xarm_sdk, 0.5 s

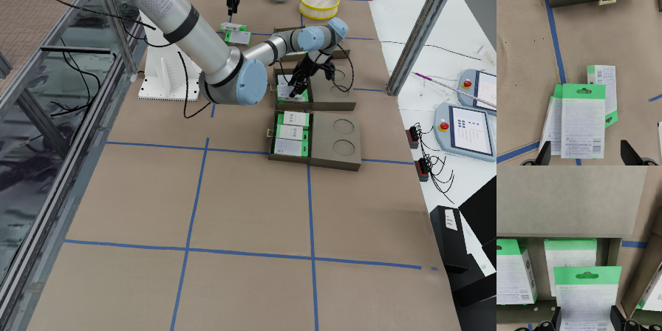R 528 -114 73, -42 -4 -91, 7 -100 0, 66. L 231 412 97, -8 -37 -93, -19 -91 37, 87. Camera 410 -1151 985, -3 57 -82, 100 6 0
right.set_servo_cartesian([527.7, -113.7, 72.5, 179.7, 24.9, 4.2])
right.set_gripper_position(637)
left.set_servo_cartesian([231.2, 412.2, 97.1, 158.0, 0.3, -11.9])
left.set_gripper_position(840)

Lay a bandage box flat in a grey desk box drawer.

right.set_servo_cartesian([539.0, -121.7, 51.4, 179.9, 24.2, 4.3])
right.set_gripper_position(636)
left.set_servo_cartesian([228.5, 393.8, 49.4, 158.7, -0.5, -12.6])
left.set_gripper_position(633)
